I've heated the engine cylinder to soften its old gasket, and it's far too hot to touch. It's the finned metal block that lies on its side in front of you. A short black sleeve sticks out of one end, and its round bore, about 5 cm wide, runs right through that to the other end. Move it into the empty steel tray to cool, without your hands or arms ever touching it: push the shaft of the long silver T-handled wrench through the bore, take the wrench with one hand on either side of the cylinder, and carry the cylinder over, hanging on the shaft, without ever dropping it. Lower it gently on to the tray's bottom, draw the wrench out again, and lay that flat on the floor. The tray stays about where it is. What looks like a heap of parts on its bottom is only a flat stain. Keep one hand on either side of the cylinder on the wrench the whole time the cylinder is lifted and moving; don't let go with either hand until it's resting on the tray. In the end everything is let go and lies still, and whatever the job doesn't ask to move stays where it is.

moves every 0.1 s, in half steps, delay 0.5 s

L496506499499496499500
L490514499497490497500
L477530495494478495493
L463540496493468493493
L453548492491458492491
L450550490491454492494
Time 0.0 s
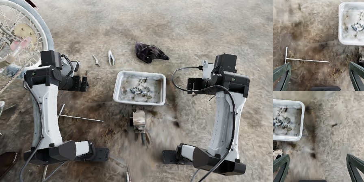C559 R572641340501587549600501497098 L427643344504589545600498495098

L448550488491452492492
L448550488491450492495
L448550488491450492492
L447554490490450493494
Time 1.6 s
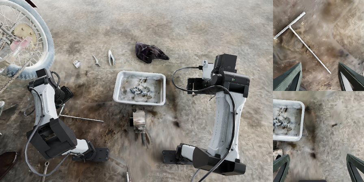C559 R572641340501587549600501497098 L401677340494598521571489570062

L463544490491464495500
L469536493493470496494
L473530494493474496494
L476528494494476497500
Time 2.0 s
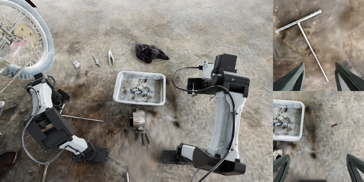C559 R572641340501587549600501497098 L392688339496599510548493588051

L476522497494480500500
L476516500496484502500
L479514500496486502500
L477512501497486500500
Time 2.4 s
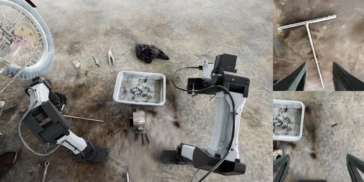C559 R572641340501587549600501497098 L387695337499600505531496595043

L475510501499486501500
L475510504499488501500
L478504507500490503500
L479500508500494503500
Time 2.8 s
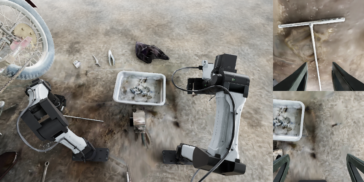C559 R572641340501587549600501497098 L386699336501600501523499597042

L481496509502496504500
L481494509502496504500
L482494508503496506500
L482494508503496506500
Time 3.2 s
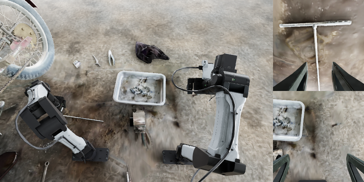C559 R572641340501587549600501497098 L384701335502600499517500598042

L486496506
L490498505
L494500503
hold
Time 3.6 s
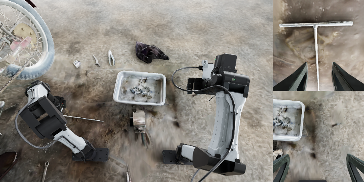C559 R572641340501587549600501497098 L384702335503600499516501599042

hold
hold
hold
L496514499
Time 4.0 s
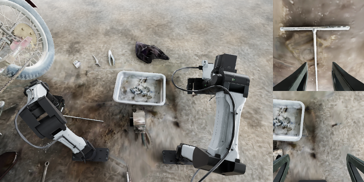C559 R572641340501587549600501497098 L382701336501600500515500599042

L493530496
L491554489
L500568479494502495500
L507574471491502492500
L513554474491504492500
L515544478493506493494
L516540482494506495494
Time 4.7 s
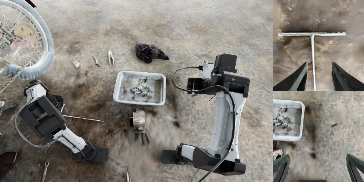C559 R572641340501587549600501497098 L380702338498600502514498599042

L517542481494506495500
L519540479493506493500
L519536479493506493500
L516528479494506495500
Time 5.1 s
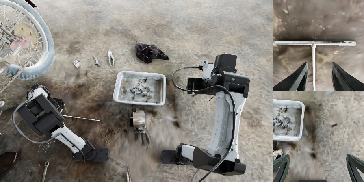C559 R572641340501587549600501497098 L377711337498600502511498599040

L517528481494506495500
L517530481494506495500
L517532481494506495500
L520528481493506493500
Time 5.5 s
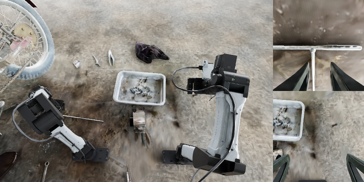C559 R572641340501587549600501497098 L377715337498600502512498599037

L519520479493506493500
L517516481494506495500
L519514482494506495500
L519514482494506495500
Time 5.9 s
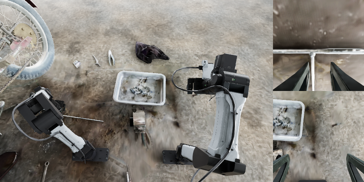C559 R572641340501587549600501497098 L377718337498600503512498599037

L519514482494506495500
L513512485496504496500
L513512485496504496500
L513512485496504496500
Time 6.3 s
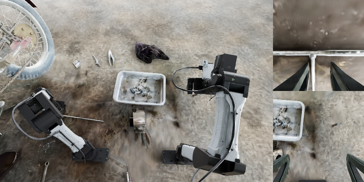C559 R572641340501587549600501497098 L377719337498600502512498599037

L515512487496504496500
L513512485496502496500
L513512485496502496500
L513510485496502496500
